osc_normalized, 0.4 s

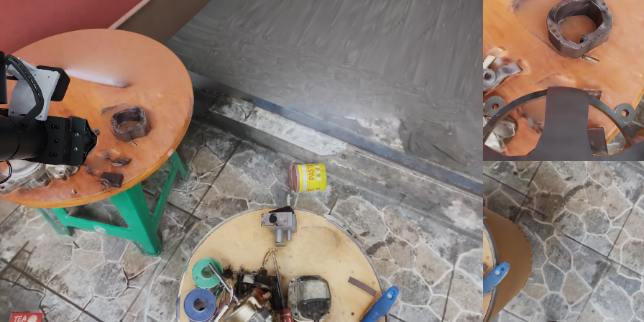R 274 -360 292, 45 0 -90, -1 -100 0, 98. L 470 291 224, 61 -13 -78, -19 -98 1, 82. Camera 100 18 705, 55 -1 -83, -2 -100 0

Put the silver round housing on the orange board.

[0.000, 0.000, 0.000, 0.000, 0.000, 0.000, -1.00, 0.308, 0.131, 0.006, -0.006, -0.076, 0.102, 0.17]
